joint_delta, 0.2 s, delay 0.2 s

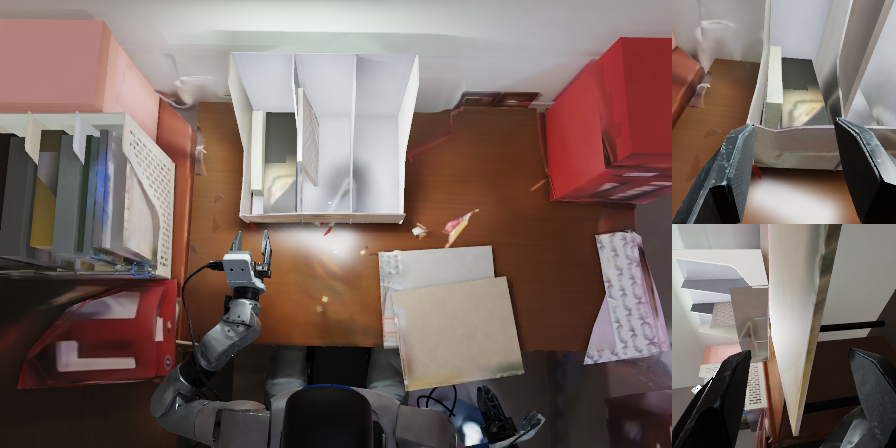R joints 35 -37 -13 48 75 41 91, 33 -307 24, 93 31 -19, -18 -5 -98, 58. L joints -8 52 -14 -41 -65 22 47, 327 161 153, 97 -2 -25, 0 -99 11, 45. Camera 159 -3 1176, 19 0 -98, 1 -100 0

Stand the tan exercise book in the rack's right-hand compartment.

R464514516500519494477499 L500500500500500500500501
